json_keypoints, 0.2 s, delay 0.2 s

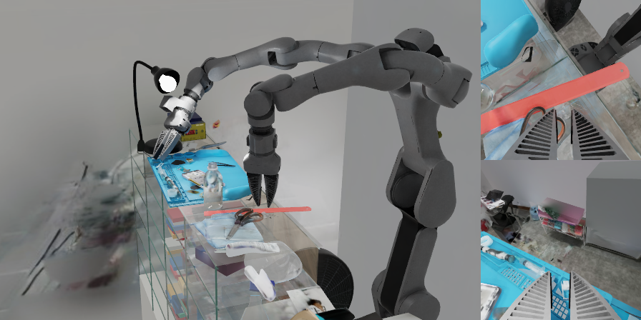R 734 -393 44, 60 43 -68, 45 -88 -16, 27. L 547 102 45, -12 -17 -98, -81 59 0, 22. Camera 1191 1560 768, -34 -87 -35, -93 36 0
{"right": {"points": [661.9, -444.6, 124.7, 723.3, -372.4, 47.4, 744.4, -413.9, 39.8]}, "left": {"points": [560.9, 122.2, 162.3, 529.6, 114.4, 44.7, 563.8, 89.4, 44.9]}}

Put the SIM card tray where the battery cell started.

{"right": {"points": [664.0, -455.0, 116.8, 721.5, -380.2, 38.8, 745.1, -421.3, 31.6]}, "left": {"points": [560.6, 122.2, 162.3, 529.2, 114.6, 44.8, 564.0, 89.2, 45.0]}}
